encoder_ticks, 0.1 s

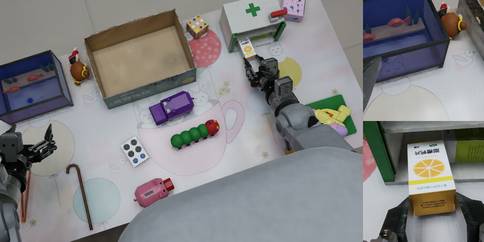R joints -67 69 16 59 25 11 1, 487 -321 28, 86 3 -51, 4 -100 0, 36. L joints 90 -64 -42 -107 -16 22 23, 418 322 232, 77 -24 -59, -29 -96 1, 88. Camera 99 33 1221, 21 -7 -97, -31 -95 0
1285,2835,2229,2719,2328,2170,2056,36,3070,1325,1566,833,1870,2299,2311,88

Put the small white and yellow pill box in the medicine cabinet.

1303,2840,2224,2703,2325,2171,2052,0,3070,1325,1566,833,1870,2299,2311,88
